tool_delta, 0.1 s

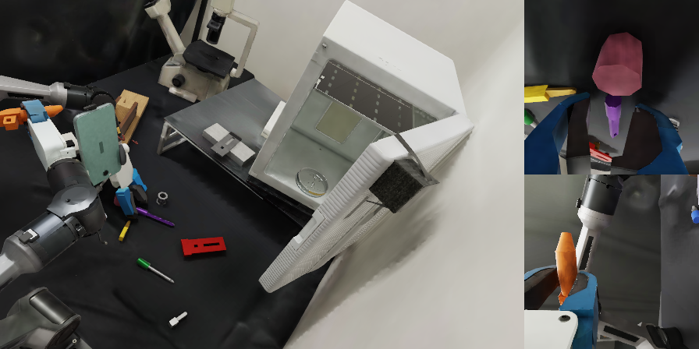R -266 541 568, -51 26 82, 27 95 -13, 21. L -38 849 642, 44 86 -25, 22 16 96, 40. Camera 867, 26 66 71, 93 -37 0

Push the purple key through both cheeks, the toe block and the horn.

R500500500500500500482 L500503502499499500460
